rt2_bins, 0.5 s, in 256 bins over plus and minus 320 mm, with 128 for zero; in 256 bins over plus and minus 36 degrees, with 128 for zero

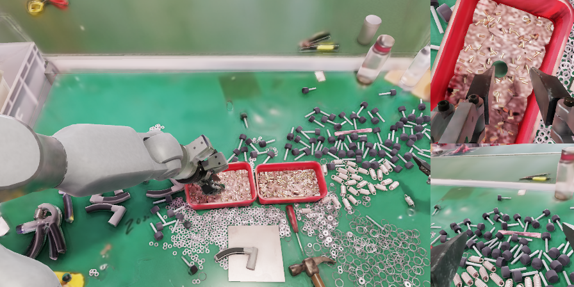R 542 -451 217, 88 38 -28, 39 -92 0, 88. L 492 77 92, 21 -44 -87, -90 -43 0, 34. Camera 103 80 904, 55 2 -84, 3 -100 0

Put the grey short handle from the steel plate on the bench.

0 128 128 128 128 128 128 0 80 120 132 147 137 68 154
